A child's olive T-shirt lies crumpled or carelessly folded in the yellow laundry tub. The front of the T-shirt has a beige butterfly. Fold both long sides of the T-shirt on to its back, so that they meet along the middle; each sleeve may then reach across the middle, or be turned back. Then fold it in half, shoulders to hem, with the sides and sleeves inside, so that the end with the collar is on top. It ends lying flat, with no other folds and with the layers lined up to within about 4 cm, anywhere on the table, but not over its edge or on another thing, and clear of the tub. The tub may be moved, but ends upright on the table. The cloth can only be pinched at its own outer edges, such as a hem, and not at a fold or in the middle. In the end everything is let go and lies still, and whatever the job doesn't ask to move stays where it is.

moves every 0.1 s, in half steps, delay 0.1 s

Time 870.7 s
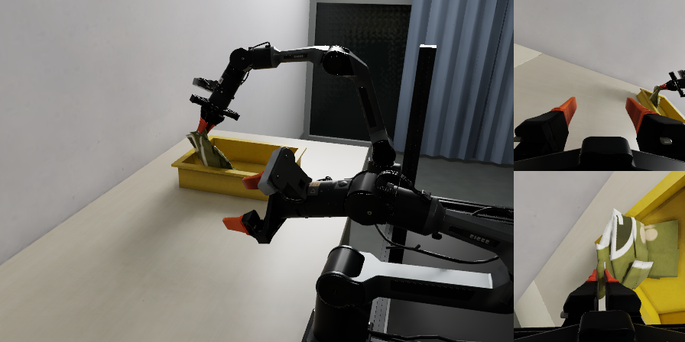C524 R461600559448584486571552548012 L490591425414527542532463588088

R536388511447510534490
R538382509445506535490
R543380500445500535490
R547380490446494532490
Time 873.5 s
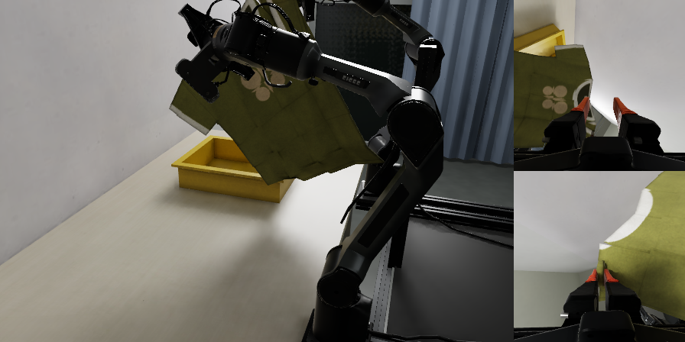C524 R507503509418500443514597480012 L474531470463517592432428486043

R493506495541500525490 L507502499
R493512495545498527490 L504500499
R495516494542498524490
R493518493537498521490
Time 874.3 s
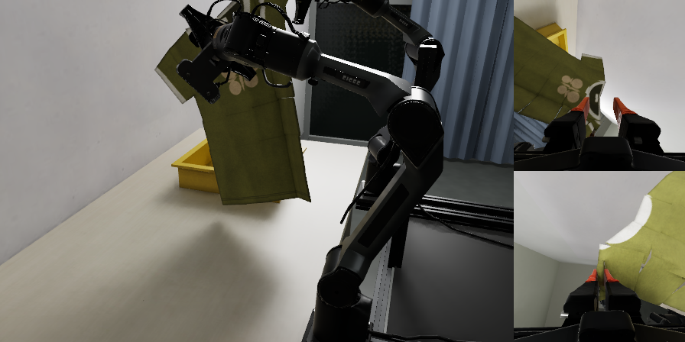C524 R506505508418501443491599514012 L475531470465517592431428487043

R497504497
R497506497
R497506497
R497504497
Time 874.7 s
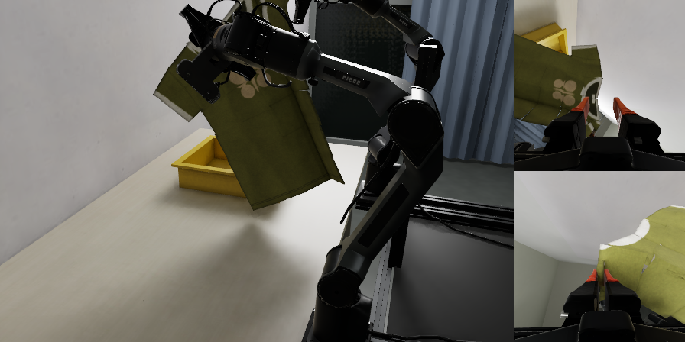C524 R506506508418501443491598515012 L475531470465517592431428487043

hold
hold
hold
hold
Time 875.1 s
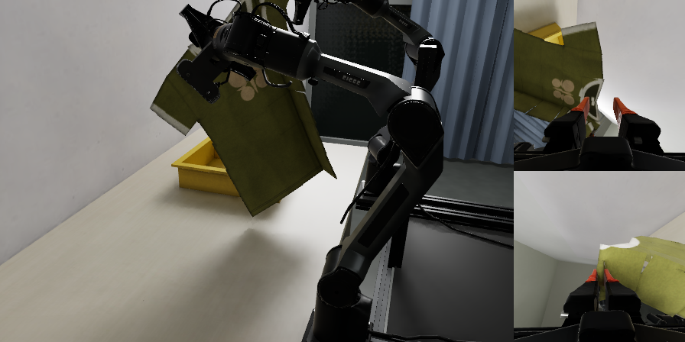C524 R506506508418501443491598516012 L475531470465517592431428487043

hold
hold
hold
hold
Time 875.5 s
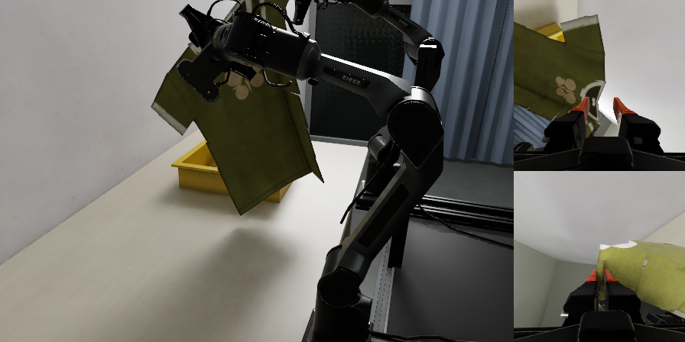C524 R506506508418501442491598516012 L475531470465517592431428487043

hold
hold
hold
hold
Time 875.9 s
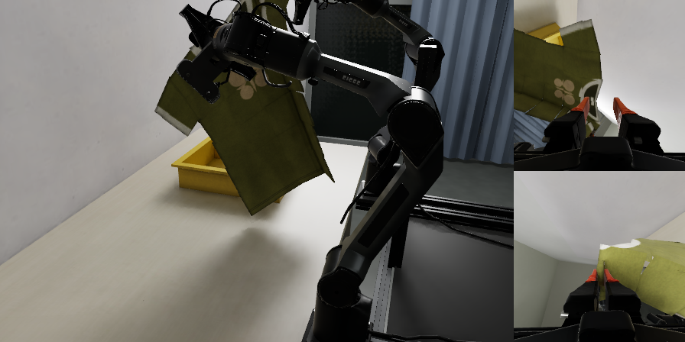C524 R506506508418501442491598516012 L475531470465517592431428487043

hold
hold
hold
hold
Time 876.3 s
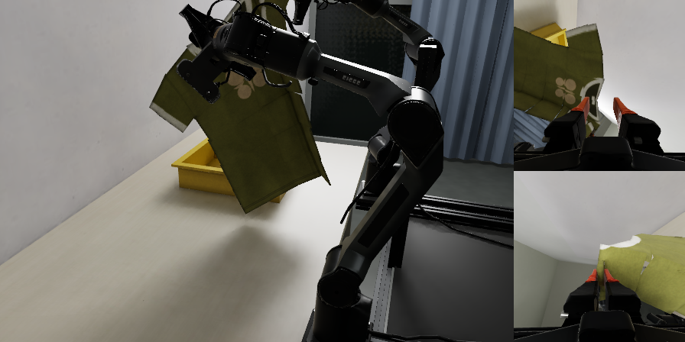C524 R506506508418501442491598516012 L475531470465517592431428487043

hold
hold
hold
hold
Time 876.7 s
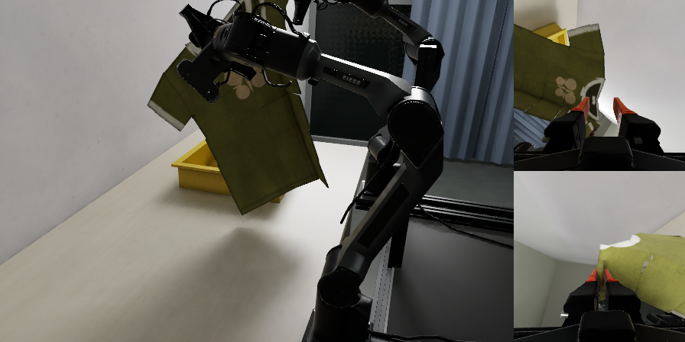C524 R506506508418501442491598516012 L475531470465517592431428487043

hold
hold
hold
hold
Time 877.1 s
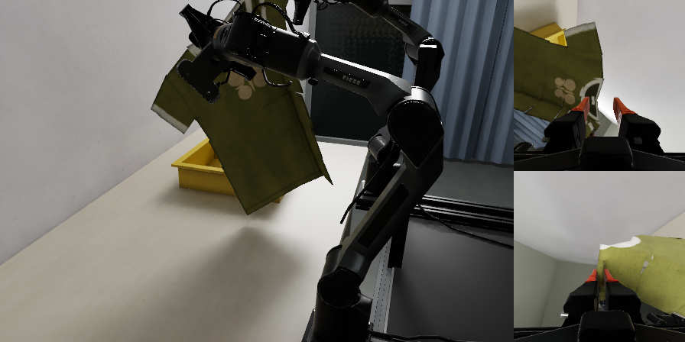C524 R506506508418501442491598516012 L475531470465517592431428487043

hold
hold
hold
hold
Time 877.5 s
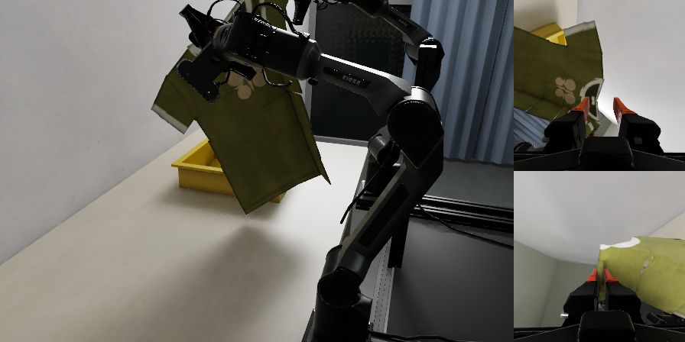C524 R506506508418501442491598516012 L475531470465517592431428487043

hold
hold
hold
hold
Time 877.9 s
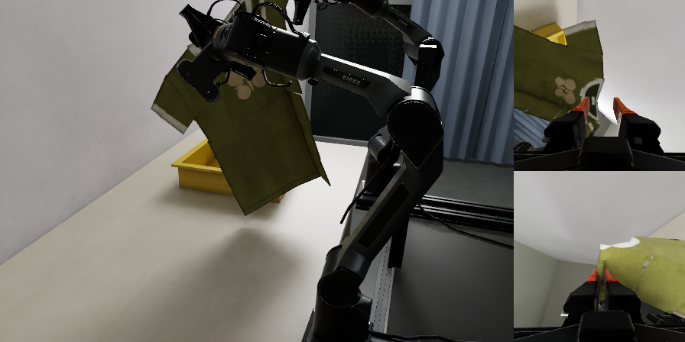C524 R506506508418501442491598515012 L475531470465517592431428487043

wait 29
L490508506501494499500
L479516513500490497500
L462528520503484495500
L449540524502480490500
L446546524502480490500
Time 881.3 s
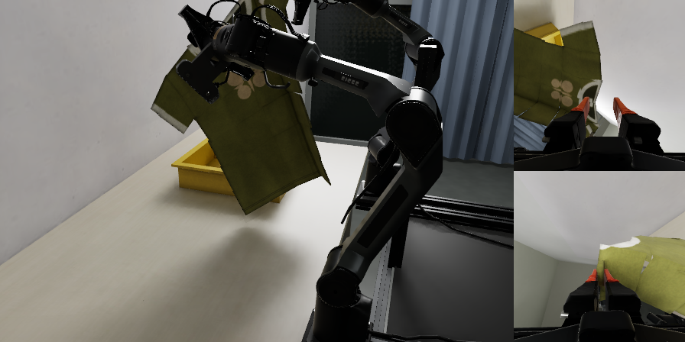C524 R506506508418501442491598515012 L472532472460515590432429482043

L449546521499480490500
L464534513499486493500
L478524506498492494500
L487518503497496497500
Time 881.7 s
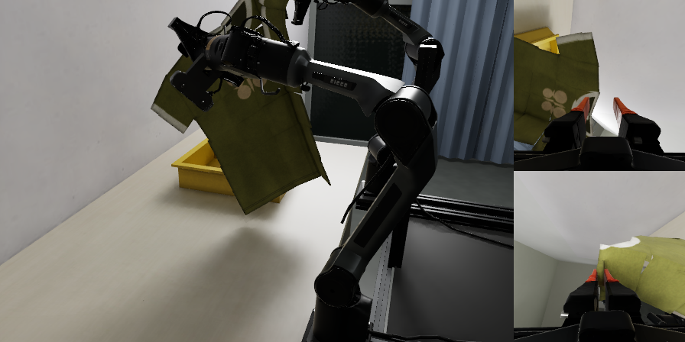C524 R506506508418501442491598515012 L467536475454515588432431476043

L491518502
L491518502
L490518504
L491514502
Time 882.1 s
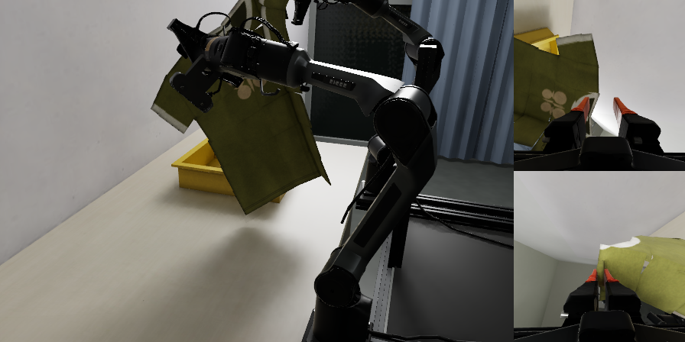C524 R506506508418501442491598515012 L466537475454516587431431476043

L496510501
L497504500
hold
hold
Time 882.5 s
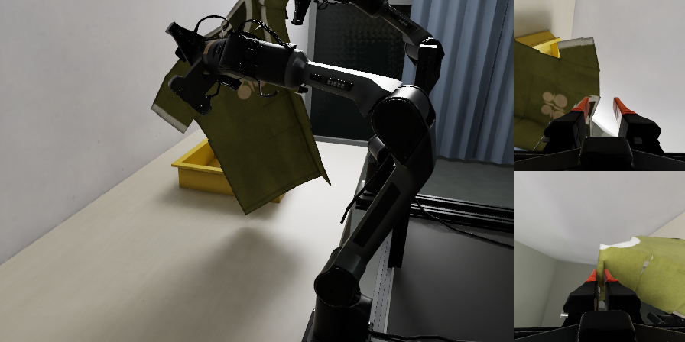C524 R506506508418501442491598515012 L466538475453517587431431477043

hold
L495506512506502500500
L490510525513504502500
L481520548521508503494
L473524564525510502494
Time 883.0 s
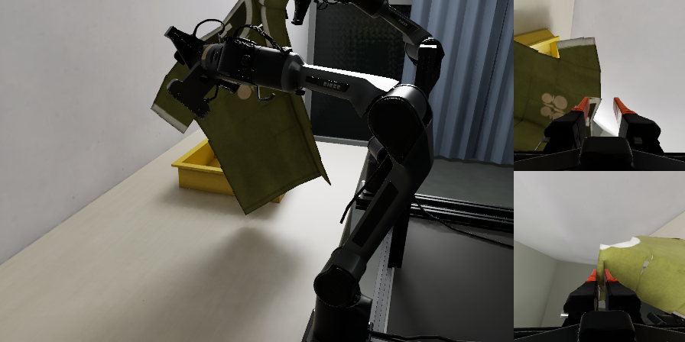C524 R506506508418501442491598515012 L464541479455513588431432475040

L472518562521506503500
L477508552515504502500
L483496539510502502500
L487490533505502503500
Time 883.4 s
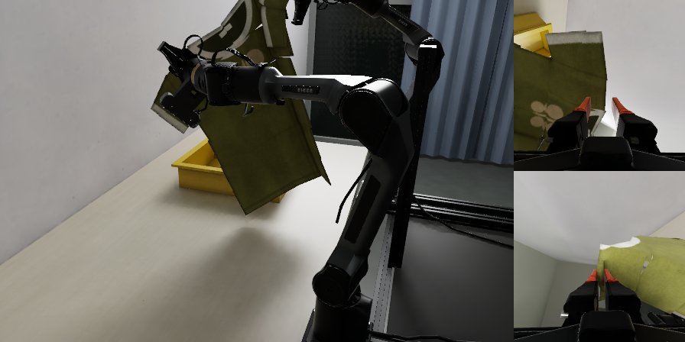C524 R506506508418501442491598515012 L460546488458506590430435472037

L490482531
L491480529
L490480528504500502463
L490480531504500502463
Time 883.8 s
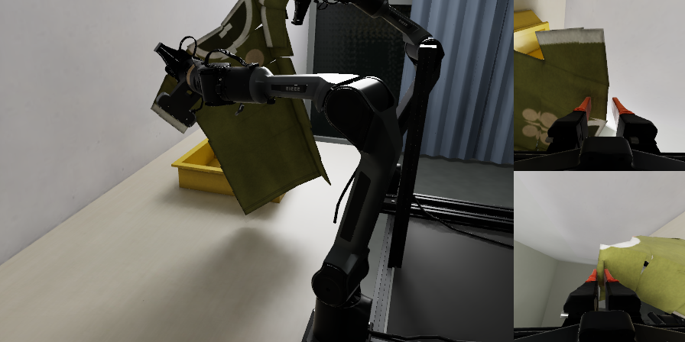C524 R506506508418501442491598515012 L457546493457506590430434472022

L490480528504500502479
L491482526504502502489
L494482521504502502489
L496484517504502502489
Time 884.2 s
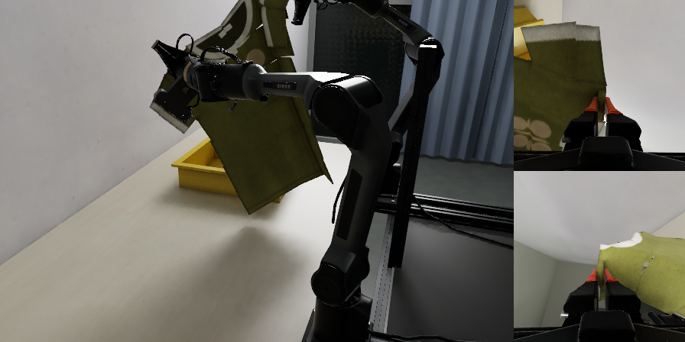C524 R506506508418501442491598515012 L455545498457506590431434472011

L499484508
L501484504
L504482502
L504482502
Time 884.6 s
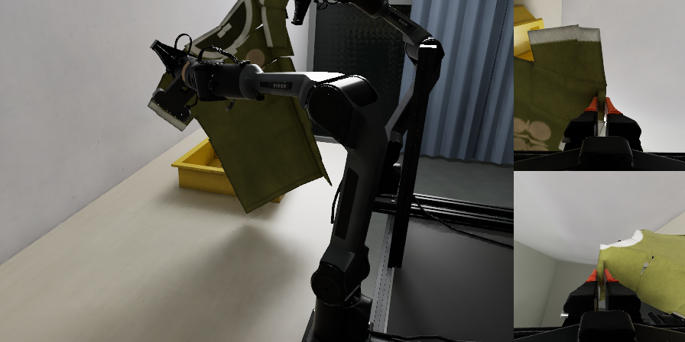C524 R506506508418501442491598515012 L454546499457506590431434472011

L504484502
L504482502
L504486502
L503490500
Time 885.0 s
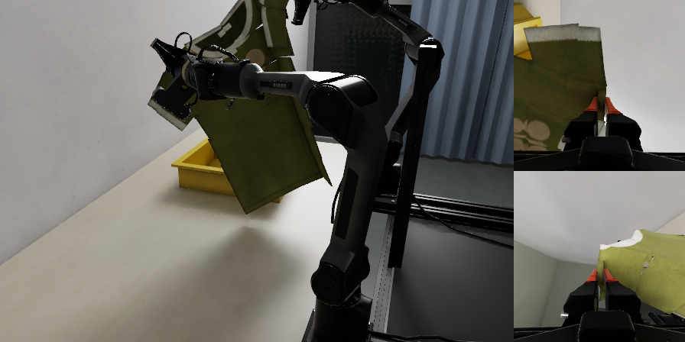C524 R506506508418501442491598515012 L454544499457505590431433471011

L503494500
L503496500
L503498500
hold
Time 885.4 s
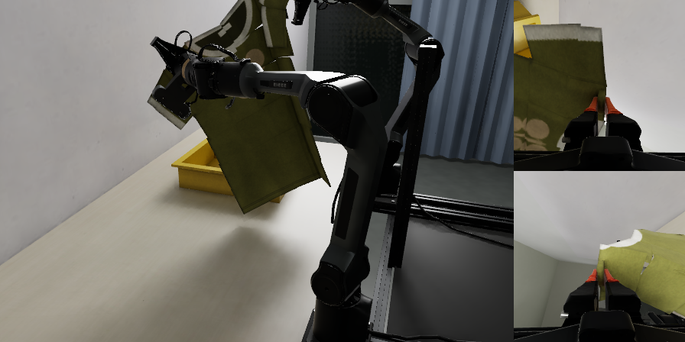C524 R506506508418501442491598515012 L454544499457504590431434471011

hold
hold
hold
hold
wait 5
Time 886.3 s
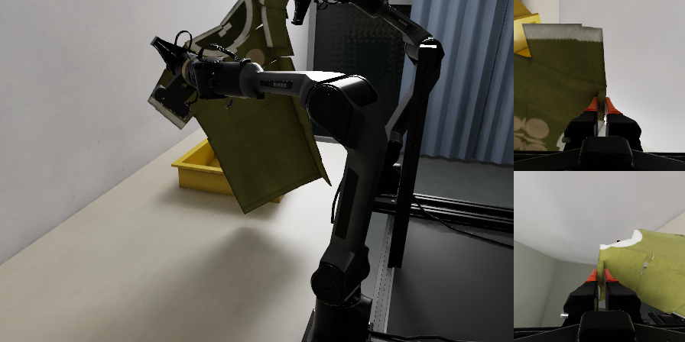C524 R506506508418501442491598515012 L455544499458504591431434471012

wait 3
R501504504 L501494510497500503490
R501508507500502503490 L500488518495500507490
R502520514500506506490 L500476543490498516490
R503528524500512506490 L496468562486494526490
R506532537499518508490 L493456586485488537490
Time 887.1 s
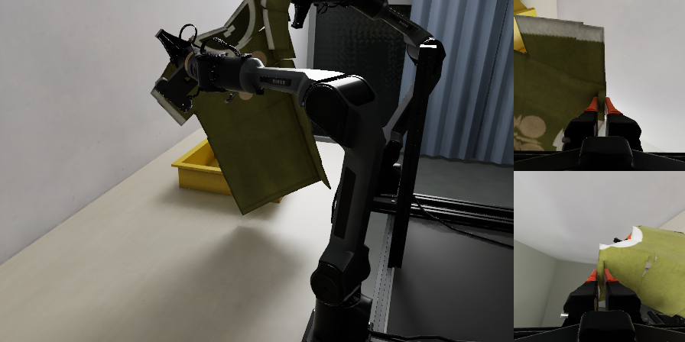C524 R506509508418501443491598515012 L457539505460504592436428475012

R509536543499522511490 L491446601486484547490
R508542546499524511490 L490440610490482555490
R508544549499526511490 L490436610493482559490
R507538544499522511490 L488440596497484554490
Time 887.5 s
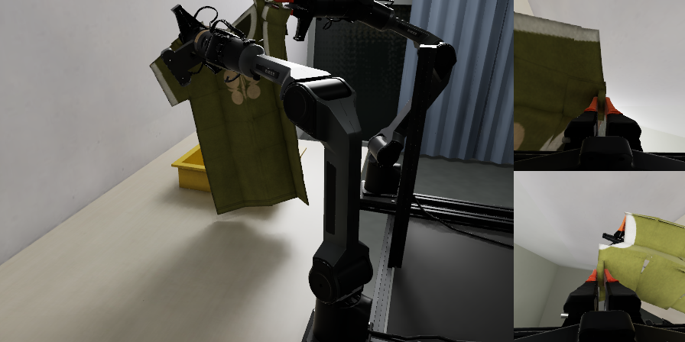C524 R508516514412497452488598516012 L458531525456499590459411479012

R508532539499520511490 L489444582498486549490
R507522529501514510490 L491454556501486537490
R504516523499512508490 L492462536503486527490
R505508514500508506490 L495472518505490517490
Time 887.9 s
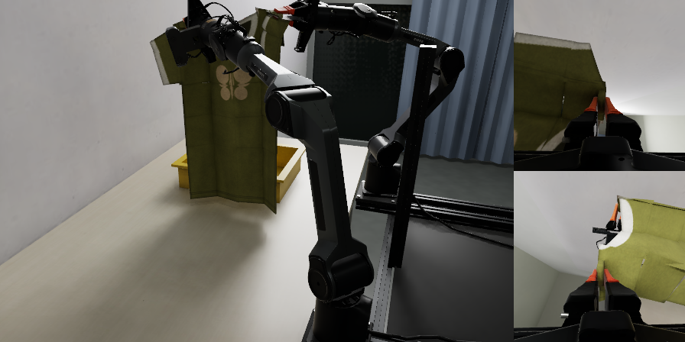C524 R509521519409492459484597516011 L457526537452492587479404480012

R504504510500506503490 L495480507505494512490
R502502506 L499484501505498506490
R504502504 L500484500505498506490
R504504502 L500484500505498506490
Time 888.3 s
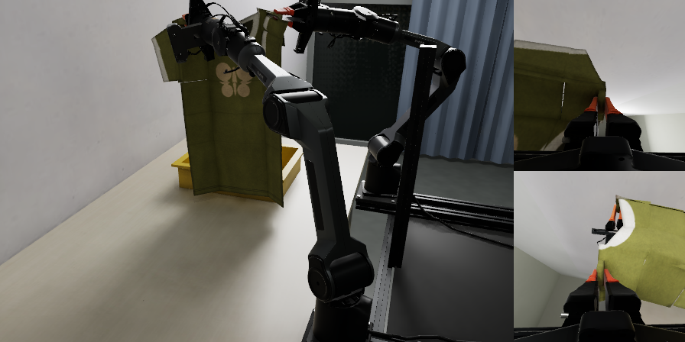C524 R508521520408491461483597516011 L456525538450491586482404479012

R504504502 L500484500505498506490
R503504503 L500486500504500504490
L501488499
L501492499
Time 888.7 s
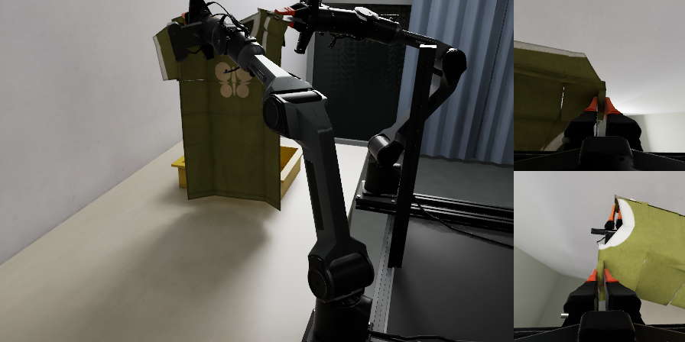C524 R509521520408491461483597516011 L456524538450489586484404479012

L500496500
hold
hold
hold
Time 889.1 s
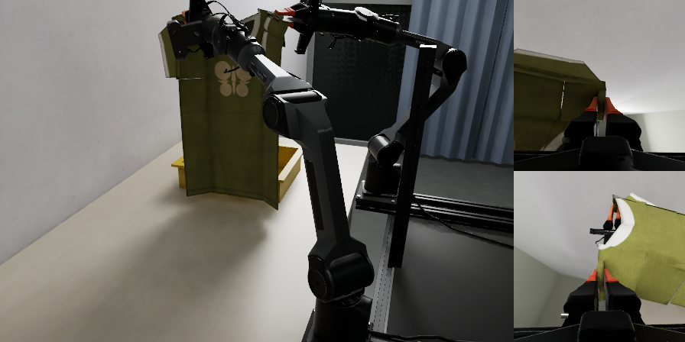C524 R509521520408491461483597516011 L456523538450488586484404478012

hold
hold
hold
hold
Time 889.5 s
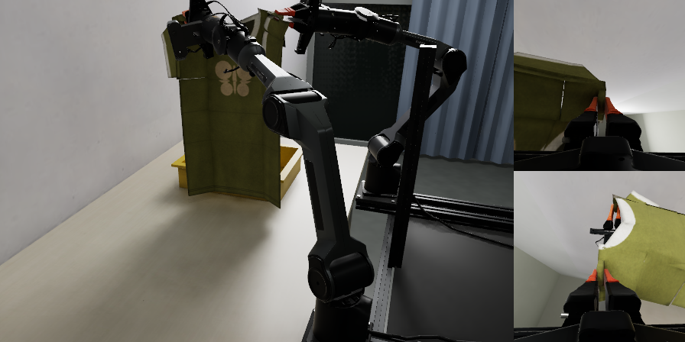C524 R509521520408491461483597516012 L456523538450488586484404478012

hold
hold
hold
hold
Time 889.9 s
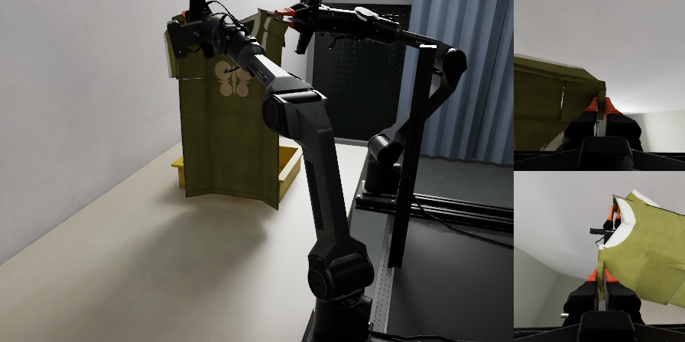C524 R509521520408491461483597516012 L456523538450488586484404478012

hold
hold
hold
hold
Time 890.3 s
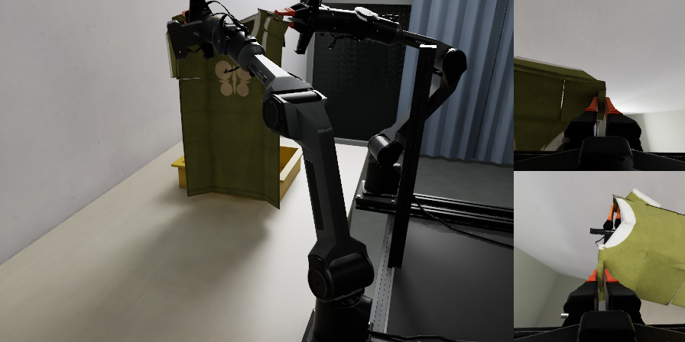C524 R509521520408491461483597516012 L456523538450488586484404478012

hold
hold
hold
hold
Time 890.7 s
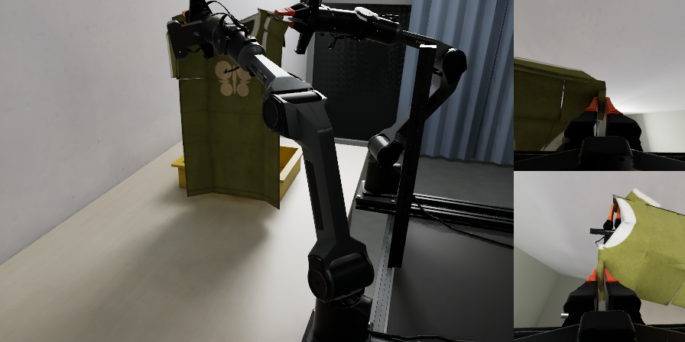C524 R509521520408491461483597516012 L456523538450488586484404478012

hold
hold
hold
hold
